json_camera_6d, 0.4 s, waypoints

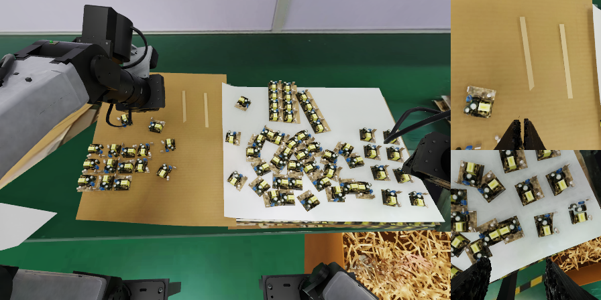R 353 38 398, 16 20 97, 88 41 -23, 43. L -158 -117 522, 18 -4 98, 98 -4 -18, 6. Camera 523, 1 -49 -87
{"right": {"position": [0.353, 0.038, 0.398], "rotation": [0.445, -0.889, 0.111, 0.881, 0.412, -0.234], "gripper": 0.043}, "left": {"position": [-0.158, -0.117, 0.522], "rotation": [-0.045, -0.998, -0.032, 0.983, -0.039, -0.181], "gripper": 0.006}}

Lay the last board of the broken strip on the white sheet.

{"right": {"position": [0.353, 0.037, 0.395], "rotation": [0.441, -0.893, 0.088, 0.882, 0.412, -0.229], "gripper": 0.043}, "left": {"position": [-0.160, -0.123, 0.500], "rotation": [-0.032, -0.997, -0.075, 0.989, -0.021, -0.143], "gripper": 0.006}}
